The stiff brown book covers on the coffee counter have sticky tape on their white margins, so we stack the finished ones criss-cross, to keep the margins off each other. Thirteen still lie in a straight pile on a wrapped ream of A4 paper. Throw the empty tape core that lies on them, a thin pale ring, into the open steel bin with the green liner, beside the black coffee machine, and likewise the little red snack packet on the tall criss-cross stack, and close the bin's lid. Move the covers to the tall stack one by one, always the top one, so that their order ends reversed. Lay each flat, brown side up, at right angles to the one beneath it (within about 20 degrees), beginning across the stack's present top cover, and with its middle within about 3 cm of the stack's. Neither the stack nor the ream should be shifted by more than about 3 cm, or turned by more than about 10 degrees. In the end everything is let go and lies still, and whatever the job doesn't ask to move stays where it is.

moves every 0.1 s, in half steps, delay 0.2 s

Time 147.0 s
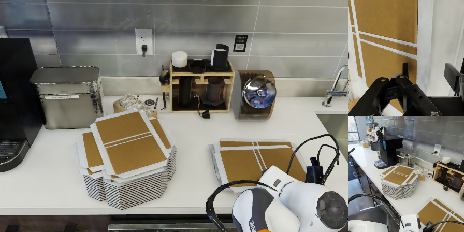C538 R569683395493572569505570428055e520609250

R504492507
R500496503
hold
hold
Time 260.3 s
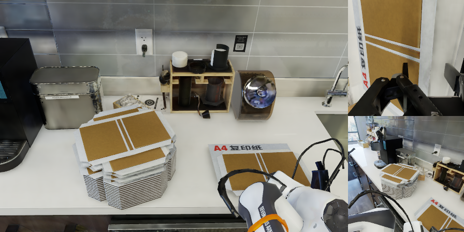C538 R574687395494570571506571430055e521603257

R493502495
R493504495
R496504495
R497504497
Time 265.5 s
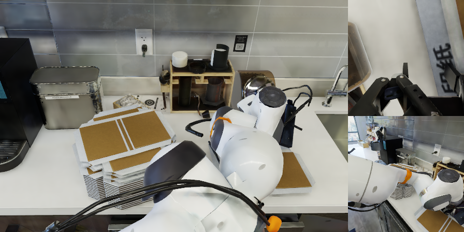C538 R575683449514587548476550417055e511598318

R490500459
R487502459
R485500466
R484498474
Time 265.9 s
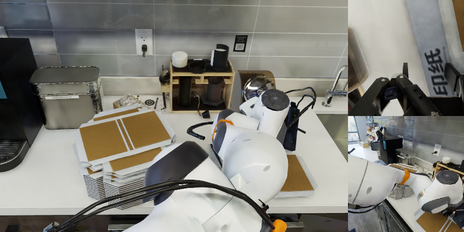C538 R576682445514586548476550417055e512596315

R485484482
R484468487
R486452465501496502500
R486438439501494502500
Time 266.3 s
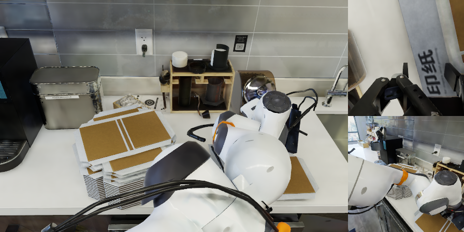C538 R576682443515587548476550417055e512594313

R486456389508484501500
R486480348514474499500
R483502322520466499500
R478516310526462500500
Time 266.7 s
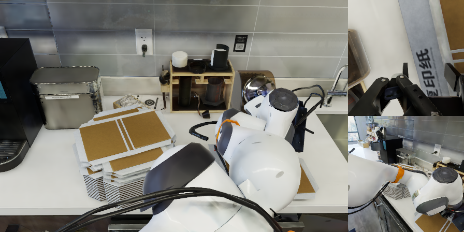C538 R577675436514585550478552418055e513589304

R473516317528460500500
R469508331533460499500
R470512366536464499500
R474518397536466499500
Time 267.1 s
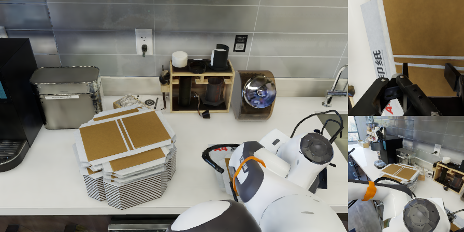C538 R578679406505582557491558419055e517587277

R476528455530476499500
R478534502523482499500
R483516530516488497500
R491498536512492495500
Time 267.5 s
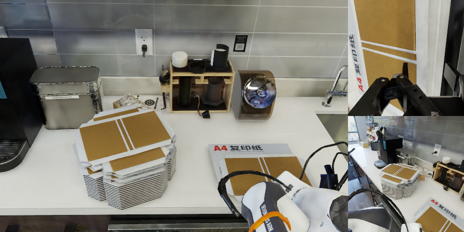C538 R576686387497575566500566425055e517596255

R502486527508496494500
R511482517506498492500
R515482511504498492500
R515482508504498492500
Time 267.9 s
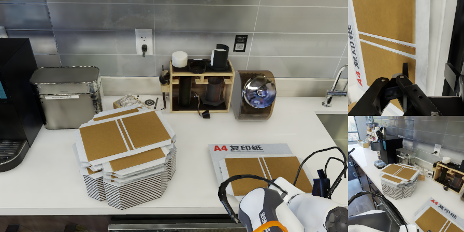C538 R573689390493572569501569428055e519601254

R512486508502498493500
R508488506
R504492505
hold
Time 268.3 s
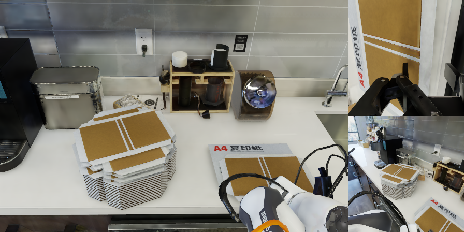C538 R574687391495571570504570429055e519601254

hold
hold
hold
hold
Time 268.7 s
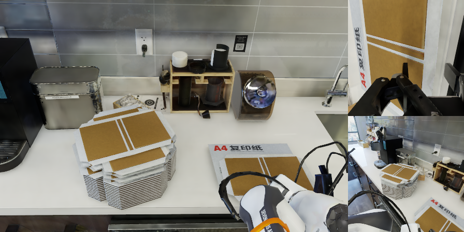C538 R575686391495571570505570429055e519601254

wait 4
R497502497
R497502497
R497504497
R499486480
R499470462
R499432462
R493398467
R489400527495506504500
R485418585488514505500
R483456649478524505500
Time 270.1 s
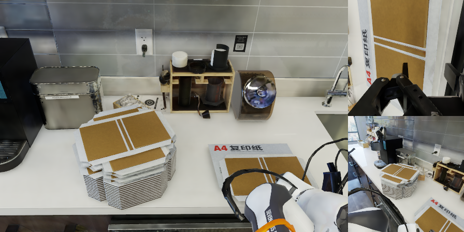C538 R577678388497570571505571430055e517597253

R490480692473532505500
R506492714470538501500
R519492718470540499500
R528492703473540499500
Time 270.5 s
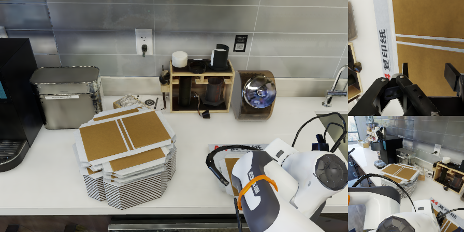C538 R572672407500576565496564424055e516588269

R531498685474540500500
R530532631480532504500
R530564584485524504500
R530592533489516506500
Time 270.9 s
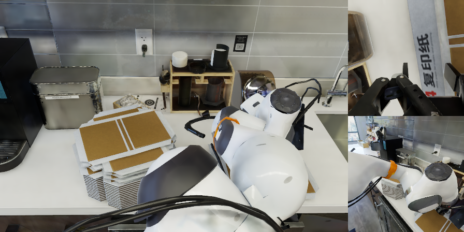C538 R571668438511584553483555418055e511585302

R528608503494510508500
R524606491495506507500
R516594492497504505500
R507572499498504504500
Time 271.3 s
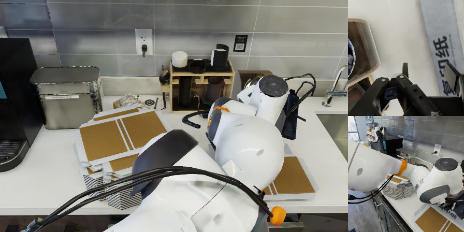C538 R573672446515586549478551417055e509589314

R501556504
R499548506
R498546504
R500546503
